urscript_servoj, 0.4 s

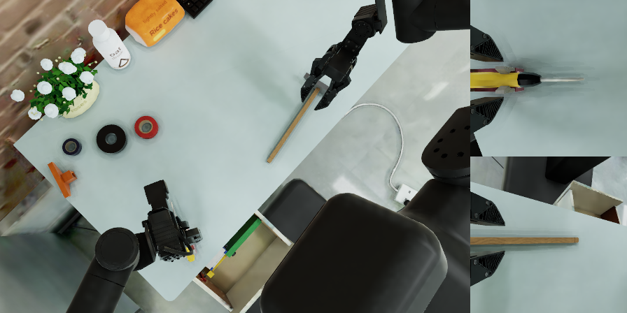R joints -31 -90 71 -102 -18 -17 48, 266 -334 76, -8 52 -85, 99 15 1, 34. L joints -58 46 -91 -107 138 50 73, 252 154 26, -11 6 -99, -43 -90 0, 48. Camera 199 22 998, 11 -12 -99, -73 -69 0
servoj([-0.5402, -1.5757, 1.2445, -1.7794, -0.3174, -0.2903, 0.8405]) # right
rq_move(174) # right
servoj([-1.0144, 0.8085, -1.5857, -1.8694, 2.4154, 0.8705, 1.2766]) # left
rq_move(141) # left

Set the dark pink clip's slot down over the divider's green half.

rq_move(175) # right
servoj([-1.0078, 0.8064, -1.5893, -1.8557, 2.4150, 0.8771, 1.2612]) # left
rq_move(255) # left
